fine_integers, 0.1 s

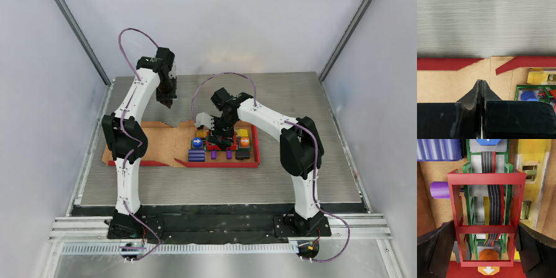R 339 -23 67, -1 39 -92, 100 -2 -2, 71. L 473 195 145, 35 0 -94, -2 -100 0, 0. Camera -112 24 853, 50 1 -87, -1 -100 -2
33865,-2295,6690,-20221,-19755,-3888,7092,47350,19516,14493,30903,-368,5642,0

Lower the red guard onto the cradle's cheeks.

34068,-2100,5838,-20195,-19778,-3983,2930,47361,19512,14498,30900,-368,5650,0
